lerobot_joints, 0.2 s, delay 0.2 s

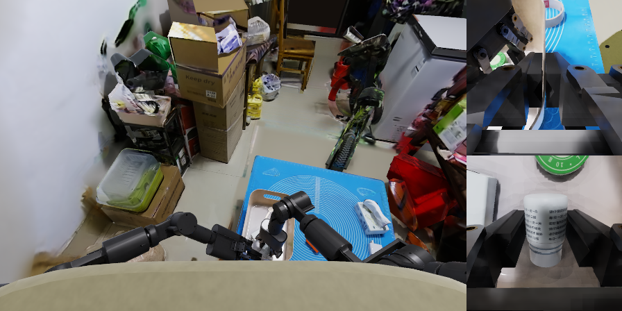R joints -70 100 67 -45 -1 68 69, 409 -137 24, -1 0 -100, -69 -72 0, 37. L joints -102 -100 145 -54 -58 42 84, 355 -84 113, -11 -76 -64, -97 22 -11, 3. Torso joints 62. Base. Camera 121 0 969, 64 0 -77, 0 -100 0
{"right_j1.pos": -69.7, "right_j2.pos": 100.4, "right_j3.pos": 66.5, "right_j4.pos": -44.6, "right_j5.pos": -0.8, "right_j6.pos": 67.6, "right_j7.pos": 69.4, "right_grip.pos": 47, "left_j1.pos": -102.3, "left_j2.pos": -100.3, "left_j3.pos": 145.0, "left_j4.pos": -54.1, "left_j5.pos": -57.7, "left_j6.pos": 42.0, "left_j7.pos": 84.0, "left_grip.pos": 3, "t1.pos": 62.0, "forward.pos": 0.0, "left.pos": 0.0, "turn_left.pos": 0.0}

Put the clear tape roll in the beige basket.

{"right_j1.pos": -68.9, "right_j2.pos": 99.6, "right_j3.pos": 63.8, "right_j4.pos": -45.7, "right_j5.pos": 1.4, "right_j6.pos": 69.0, "right_j7.pos": 70.7, "right_grip.pos": 62, "left_j1.pos": -102.3, "left_j2.pos": -100.3, "left_j3.pos": 145.0, "left_j4.pos": -54.1, "left_j5.pos": -57.7, "left_j6.pos": 42.0, "left_j7.pos": 84.0, "left_grip.pos": 0, "t1.pos": 62.0, "forward.pos": -0.2, "left.pos": 0.0, "turn_left.pos": 0.0}
